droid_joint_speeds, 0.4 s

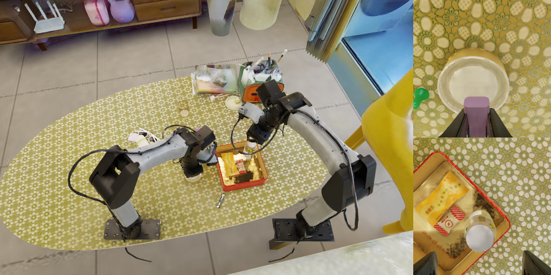R joints 26 92 87 -68 -10 -30, 303 -131 195, 18 28 -94, 84 -54 0, 63. L joints -46 98 66 -58 0 23, 208 97 65, 0 0 -100, -93 -36 0, 16. Camera -154 30 977, 49 1 -87, 0 -100 -1

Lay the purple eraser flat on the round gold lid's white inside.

[0.00, 0.00, 0.00, 0.00, 0.00, 0.00, 0.35, -0.01, 0.07, -0.14, 0.19, -0.01, 0.00, 0.88]
